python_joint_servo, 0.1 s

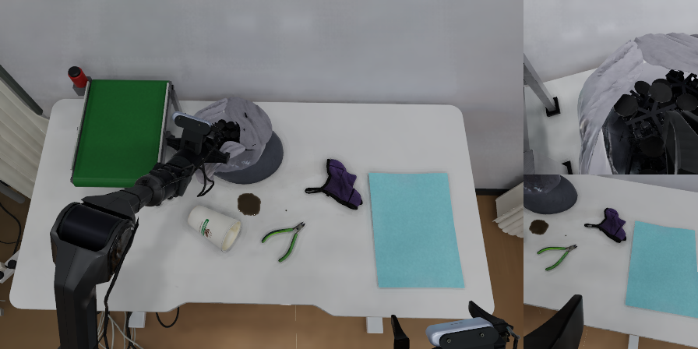R joints 2 -1 -25 4 70 -9, 90 -286 355, 75 9 -66, 16 -99 5, 125. L joints -17 126 -70 0 -18 0, 513 123 183, 75 -27 -61, -33 -94 1, 4. Camera 43 -4 1116, 37 0 -93, 0 -100 -1
right.servo_j([0.030, -0.017, -0.432, 0.078, 1.215, -0.152])
right.gripper.move(0.125)
left.servo_j([-0.295, 2.192, -1.216, 0.000, -0.309, 0.006])
left.gripper.move(0.004)

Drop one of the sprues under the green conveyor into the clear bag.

left.servo_j([-0.308, 2.234, -1.244, -0.008, -0.341, 0.009])
left.gripper.move(0.028)
